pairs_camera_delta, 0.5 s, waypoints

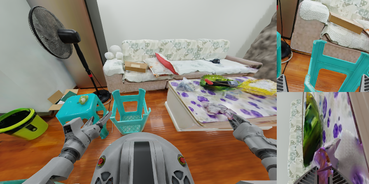R 600 154 500, 38 -39 84, -8 89 45, 16. L -238 152 503, 2 -30 96, 95 -30 -11, 119. Base. Camera 982, 0 -79 -62

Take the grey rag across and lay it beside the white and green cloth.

R: position x=-20 y=-55 z=-24 rotation rx=+1.3 ry=-1.9 rz=-2.2 grip=-16 | L: position x=-2 y=+0 z=+0 rotation rx=-0.1 ry=+0.1 rz=+0.0 grip=-10 | base forward=+0 left=+0 turn_left=+0.0
